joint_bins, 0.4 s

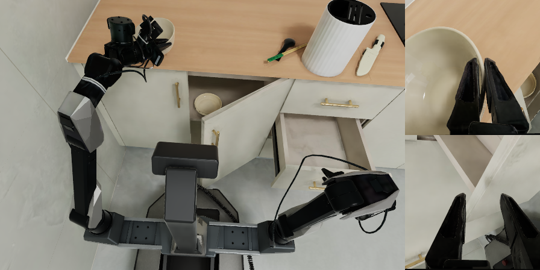R joints -76 91 -29 20 54 -5, 179 -478 5, 81 13 -57, -51 -33 -80, 36. L joints -19 122 -132 28 -17 28, 485 99 303, 75 -60 -28, -66 -65 -37, 8. Camera -172 -39 797, 53 1 -85, 5 -100 2

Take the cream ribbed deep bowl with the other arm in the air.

158 92 105 165 124 135 89 128 128 128 128 128 128 0
